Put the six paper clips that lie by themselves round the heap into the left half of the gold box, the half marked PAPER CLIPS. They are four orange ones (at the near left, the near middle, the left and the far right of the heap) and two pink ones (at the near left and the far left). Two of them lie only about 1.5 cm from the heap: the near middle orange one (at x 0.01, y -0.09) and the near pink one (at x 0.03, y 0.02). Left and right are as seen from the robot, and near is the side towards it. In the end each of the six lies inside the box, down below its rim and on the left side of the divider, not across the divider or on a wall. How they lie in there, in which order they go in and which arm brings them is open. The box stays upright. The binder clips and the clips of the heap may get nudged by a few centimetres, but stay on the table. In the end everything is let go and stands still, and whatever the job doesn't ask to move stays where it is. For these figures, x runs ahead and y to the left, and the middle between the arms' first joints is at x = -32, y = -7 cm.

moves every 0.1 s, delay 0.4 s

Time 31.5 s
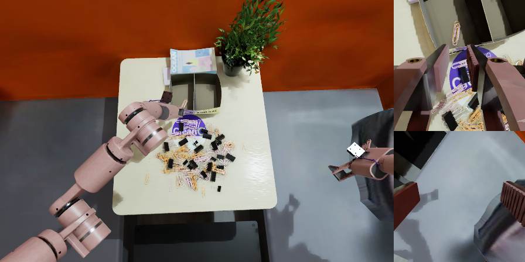C571 R615708300497595530576483563082e648679251 L488715341523588541596486475020e432665259

L469520439486495509500e478508501
L468518443488497509500e479508500
L469514452490498509500e482506500
L475510465493499508500e487504500
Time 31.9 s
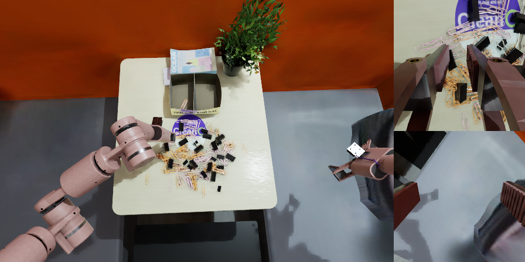C571 R615708300497595530576483563082e648679251 L480723315517597520599484493020e421669261

L485505480496500504500e493503500
L495502493e497502499
hold
hold
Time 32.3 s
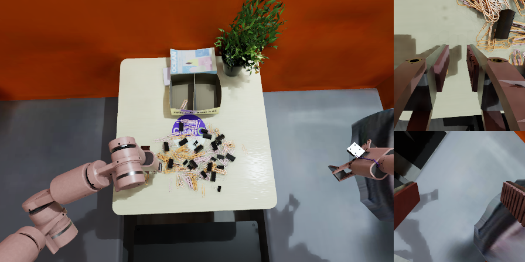C571 R615708300497595530576483563082e648679251 L467730292503600503600497500020e413671261

hold
hold
L499502501
L499503503
